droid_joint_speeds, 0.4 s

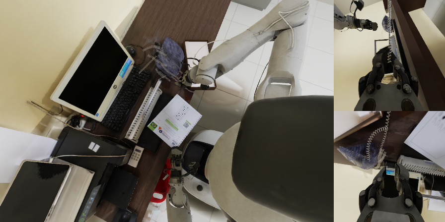R joints -113 18 99 -134 -169 -44 -34, 357 -320 144, 43 -5 -90, -12 99 -12, 23. L joints 76 -41 -20 -99 172 34 -4, 241 21 57, 39 -92 -4, 19 12 -97, 2. Camera 275 53 960, 10 -23 -97, -92 -39 0

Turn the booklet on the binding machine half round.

[-0.51, 0.65, 0.24, 0.09, 1.31, -0.51, 1.04, 0.80, 0.10, -0.25, 0.07, 0.18, -0.08, 0.02, -0.30, 1.00]
